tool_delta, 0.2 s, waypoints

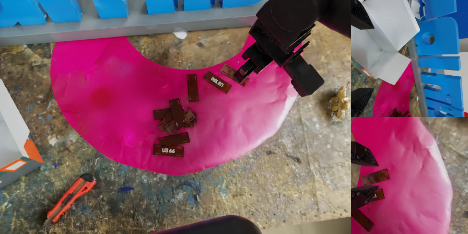R 154 791 354, -12 99 10, -77 -2 -64, 38. L -480 554 47, 20 58 79, 97 -1 -24, 103. Camera 850, -3 96 29, 100 4 0

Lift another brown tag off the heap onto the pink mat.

R496499486502506517501
